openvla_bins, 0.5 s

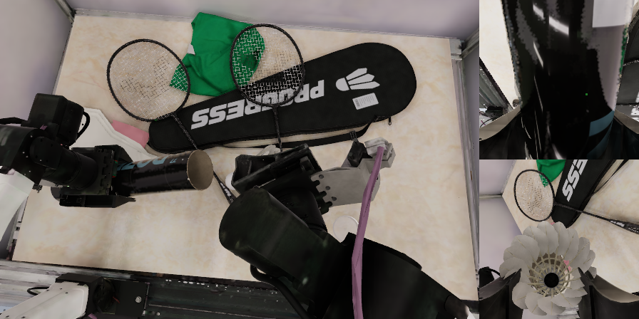R 23 18 441, -7 -58 81, 51 67 53, 45. L -226 47 618, 16 26 95, 2 -96 26, 62. Camera 776, -1 -26 -97

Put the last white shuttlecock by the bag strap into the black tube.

116 129 130 133 127 131 117 128 128 128 128 128 128 60
